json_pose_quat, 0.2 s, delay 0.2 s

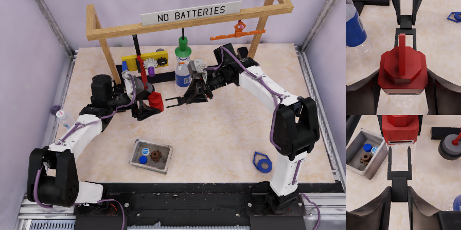R 335 -3 203, -20 92 -34, 98 21 0, 21. L 313 109 204, 24 -95 -18, -97 -24 0, 56. Camera -157 16 960, 49 4 -87, 1 -100 -4
{"right": {"position": [0.335, -0.003, 0.203], "rotation": [0.448, -0.514, -0.635, -0.363], "gripper": 0.021}, "left": {"position": [0.313, 0.109, 0.204], "rotation": [0.394, 0.605, -0.472, 0.505], "gripper": 0.056}}

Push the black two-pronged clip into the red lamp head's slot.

{"right": {"position": [0.338, 0.004, 0.204], "rotation": [0.445, -0.506, -0.643, -0.364], "gripper": 0.000}, "left": {"rotation": [0.395, 0.606, -0.472, 0.505], "gripper": 0.015}}
